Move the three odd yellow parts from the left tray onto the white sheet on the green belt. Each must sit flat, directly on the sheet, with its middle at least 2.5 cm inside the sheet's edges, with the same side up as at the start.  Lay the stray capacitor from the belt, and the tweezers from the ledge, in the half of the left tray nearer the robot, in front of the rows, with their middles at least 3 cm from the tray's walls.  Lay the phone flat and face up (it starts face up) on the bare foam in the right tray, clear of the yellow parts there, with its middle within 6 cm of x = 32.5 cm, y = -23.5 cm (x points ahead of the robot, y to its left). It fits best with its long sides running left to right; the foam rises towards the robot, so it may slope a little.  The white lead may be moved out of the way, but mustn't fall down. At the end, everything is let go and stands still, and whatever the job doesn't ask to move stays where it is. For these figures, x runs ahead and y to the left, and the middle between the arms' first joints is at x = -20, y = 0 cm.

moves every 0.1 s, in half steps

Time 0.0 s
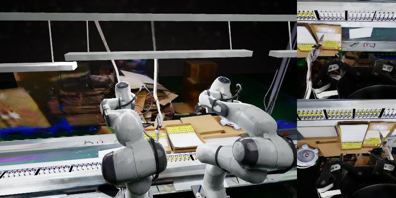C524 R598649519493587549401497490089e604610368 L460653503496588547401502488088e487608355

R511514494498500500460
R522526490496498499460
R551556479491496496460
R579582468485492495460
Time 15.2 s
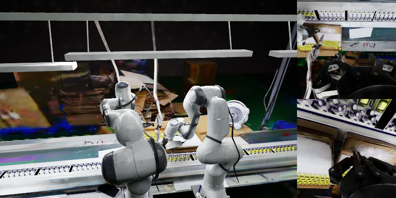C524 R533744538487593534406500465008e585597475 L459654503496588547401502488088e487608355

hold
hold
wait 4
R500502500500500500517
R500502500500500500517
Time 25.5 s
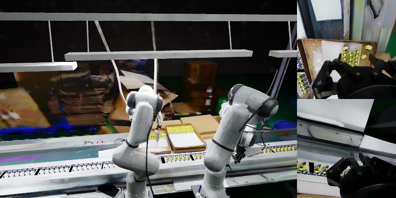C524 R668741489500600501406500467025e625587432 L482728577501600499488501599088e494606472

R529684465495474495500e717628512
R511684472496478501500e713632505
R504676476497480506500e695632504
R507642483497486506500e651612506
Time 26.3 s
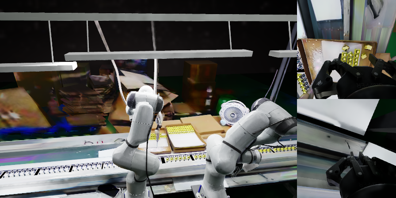C524 R663769485494600500409494459025e655607432 L482728577501600499488501599088e494606472

R558478505499494484500
R554478504499496486500
R546480503498496487500
R531484500498498489500
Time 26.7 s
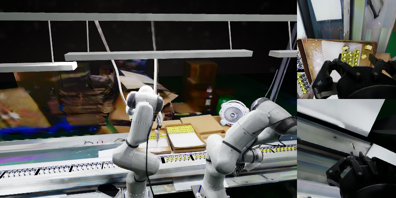C524 R669767486499600501410499457025e655606432 L482728577501600499488501599088e494606472

R515488497497498493500
R503494496
R497500495
R493504495
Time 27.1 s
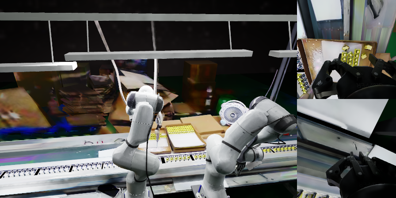C524 R671765486501600500410501456025e653605432 L482728577501600499488501599088e494606472

R493504495
R493504495
R493504497
R494504497
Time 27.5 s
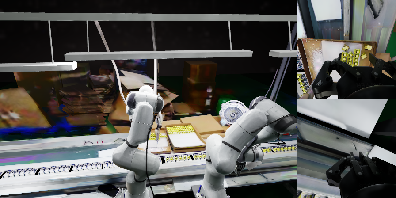C524 R671766485501600499410501456025e653605433 L482728577501600499488501599088e494606472

R496502499
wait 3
R500506500502496500500
R498512500502490500500
R498526498502476502500
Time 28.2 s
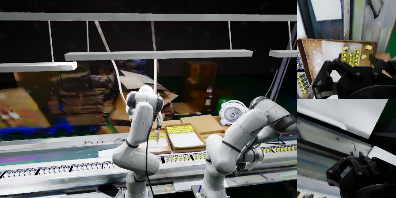C524 R670766484502600499411501454025e654605432 L482728577501600499488501599088e494606472

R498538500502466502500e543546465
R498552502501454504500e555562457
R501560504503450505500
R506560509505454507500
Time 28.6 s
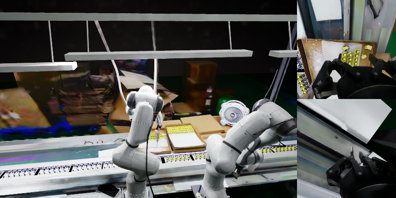C524 R669771482502600497422500437025e657609430 L482728577501600499488501599088e494606472

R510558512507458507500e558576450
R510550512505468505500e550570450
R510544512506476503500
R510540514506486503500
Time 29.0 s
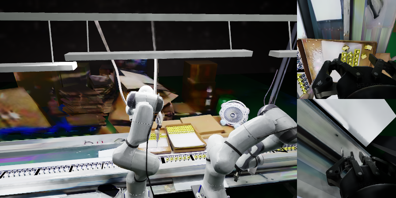C524 R668776481501600497432499427025e662615426 L482728577501600499488501599088e494606472

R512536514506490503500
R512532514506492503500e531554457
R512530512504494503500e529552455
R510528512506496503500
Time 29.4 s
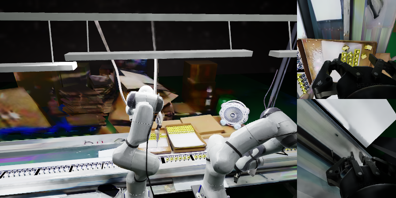C524 R669780481501600497433499426025e665619424 L482728577501600499488501599088e494606472

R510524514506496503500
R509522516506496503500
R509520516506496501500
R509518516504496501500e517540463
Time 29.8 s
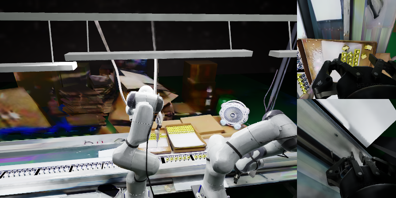C524 R669781481501600498434499425025e666622422 L482728577501600499488501599088e494606472

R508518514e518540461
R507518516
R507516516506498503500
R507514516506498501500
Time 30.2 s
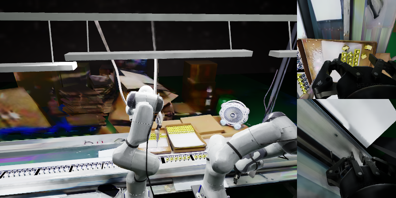C524 R669782481501600497434498425025e667624420 L482728577501600499488501599088e494606472

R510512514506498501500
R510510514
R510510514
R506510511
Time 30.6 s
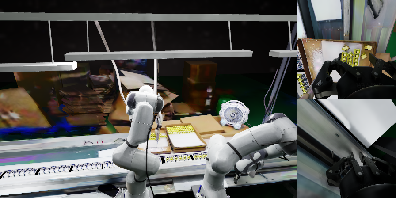C524 R670783482501600499434500425025e668625419 L482728577501600499488501599088e494606472

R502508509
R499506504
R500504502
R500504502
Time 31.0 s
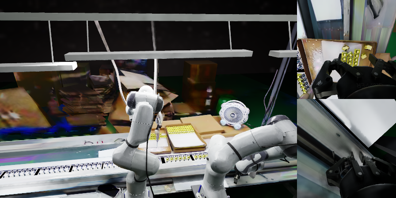C524 R670783483500600500434500425025e668627417 L482728577501600499488501599088e494606472

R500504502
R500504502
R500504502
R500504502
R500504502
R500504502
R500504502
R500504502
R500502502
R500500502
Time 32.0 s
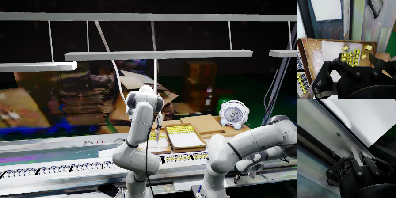C524 R670783483500600500434500425025e668627417 L482728577501600499488501599088e494606472

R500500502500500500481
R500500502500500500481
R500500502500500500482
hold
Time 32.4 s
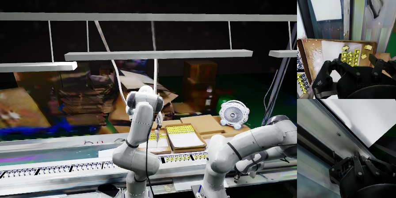C524 R670783483500600500434500425006e668627417 L482728577501600499488501599088e494606472

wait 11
R500488500
R500476500
R506472503503504505515
R509468504508508510515
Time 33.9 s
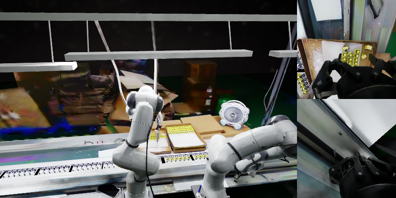C524 R670782484500600501435501424013e668627416 L482728576501600499488501599088e494606472

R521466506519514518514
R528464511528520526500
R536464515535524529500
R537466521539526532500
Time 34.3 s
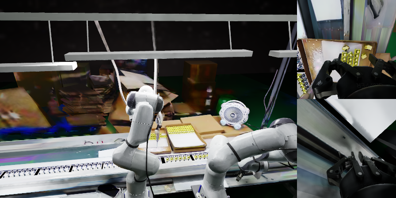C524 R675779485489599512429500429021e667628407 L482728576501600499488501599088e494606472

R535472531543528532500
R531476540544528535500e479590372
R526482548542528534500
R521488551540528534500
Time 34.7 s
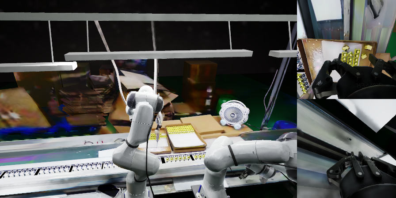C524 R681776488478593530422501438021e664637392 L482728576501600499488501599088e494606472

R513492551535524529500
R507494548532520526500
R503494539523514521500
R501490529517512517500
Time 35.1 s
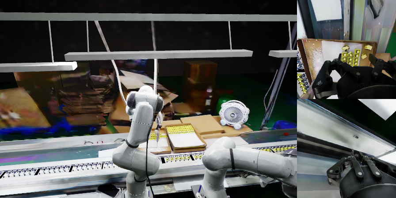C524 R683777495471583548415501447021e662653382 L482728576501600499488501599088e494606472

R499486516510508512500
R497484507505504507500
R494482501503502505500
R492482499
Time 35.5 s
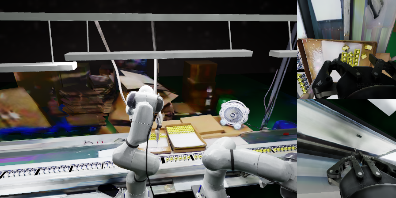C524 R684777497470581551414501448021e662657381 L482728576501600499488501599088e494606472

R493482497
R491484494
R491488494
R489492492
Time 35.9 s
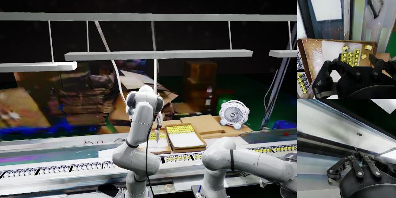C524 R684776497469580552414500449021e662656381 L482728576501600499488501599088e494606472

R489494492
R493496493
R497496493
R501498494
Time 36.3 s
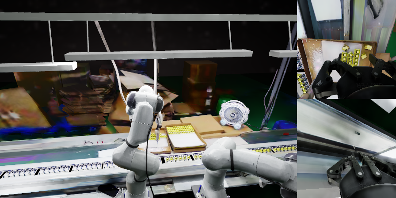C524 R683775496468579552414499449021e661656380 L482728577501600499488501599088e494606472

R501498494
R502500498
hold
R501502504
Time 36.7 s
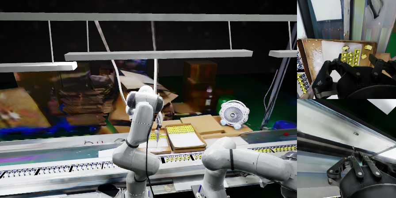C524 R683775495469580551414499448021e661654380 L482728576501600499488501599088e494606472

R501502504
R501502504
R501502504
R501502504
R501502504
R500510510
R497516516
R494522519
R494528519
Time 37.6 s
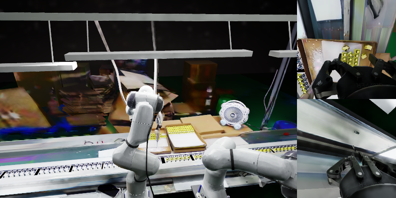C524 R682776497468580551415500448021e662654382 L482728577501600499488501599088e494606472

R497524516
R501524514
R506526513
R508524512
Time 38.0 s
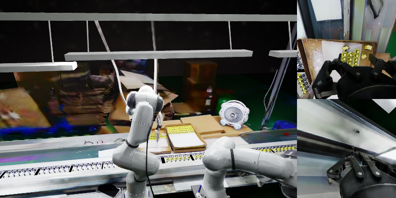C524 R680777498468580551415500447021e663655383 L482728577501600499488501599088e494606472

R508526512
R510526512
R510526512
R510526512
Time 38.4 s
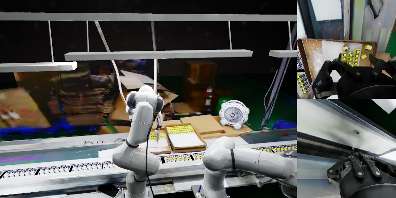C524 R680779498468580550415499447021e664655384 L482728577501600499488501599088e494606472

R510526512
R512526512500506502500
R512524512502506502500
R512522514502506502500
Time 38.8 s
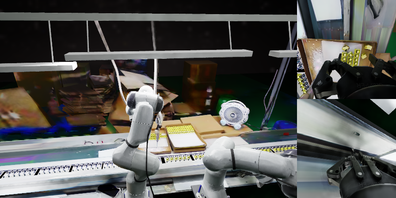C524 R680780498468581550415499447021e664655385 L482728577501600499488501599088e494606472

R510520514502506502500
R508520514
R508520514
R508518512
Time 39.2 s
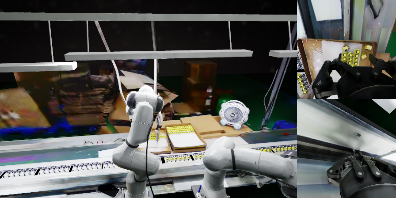C524 R680781499468580551414498448021e664657385 L482728577501600499488501599088e494606472

R506514509
R505508505
R502504500
R500500500500500500500
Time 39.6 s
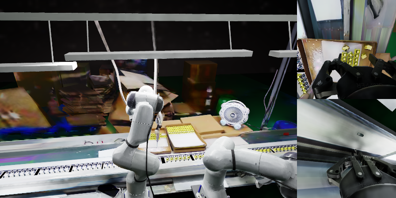C524 R681782500468579552414498449021e665659385 L482728577501600499488501599088e494606472

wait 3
R500502498
hold
R501504496498500498500
R503504496
R503506494
R503506493499498496500
R503506493
R503506493
R501506492
R501506492
R501506492
R501506492
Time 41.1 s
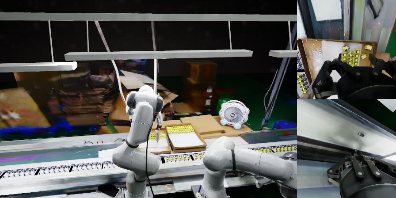C524 R681782500468580552414499449020e665659385 L482728577501600499488501599088e494606472

R501506492
R501506492
R501506492
R501506492
R501506492
R501506492
R501506492
R500502492
R499500494
R499500494
R499500494
R499500494498500498485
R499500494498500498485
R499500494498500498486
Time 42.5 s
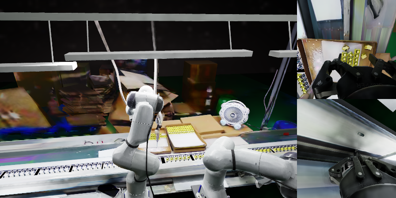C524 R681782501469580552414499449007e665659385 L482728577501600499488501599088e494606472

R500494492
R500494492
R498494489
R498494489
R498494489
R498494489
R498494489
R498494489
R498494489
R498494489
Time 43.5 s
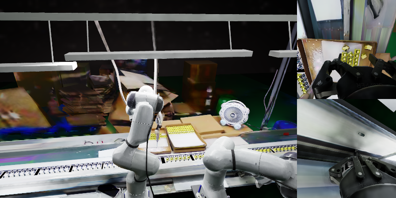C524 R681782501469580552414500449007e665659385 L482728577501600499488501599088e494606472

R498494489
R498494491
R495494493
R494494497
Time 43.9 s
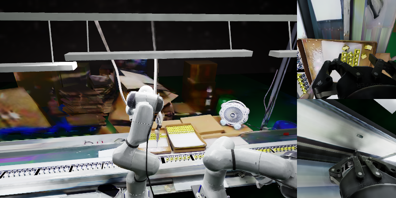C524 R681782499470581551414500449007e665658385 L482728577501600499488501599088e494606472

R494494501
R495494505
R497496507
R499496506
